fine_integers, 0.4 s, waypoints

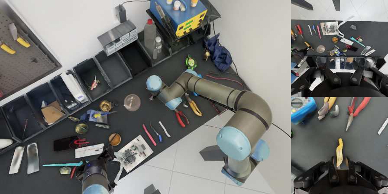R 560 -75 46, 8 -15 -99, -47 86 -17, 46. L 379 360 432, 48 -2 -87, -1 100 -2, 87. Camera 259 194 1305, 24 -15 -96, -53 -85 0
56017,-7531,4566,-7669,29938,-2582,4636,37933,35969,43234,-148,26359,-263,8701

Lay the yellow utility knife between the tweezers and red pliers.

56131,-7992,1957,-7660,29954,-2573,4603,37935,35969,43235,-148,26359,-263,8706
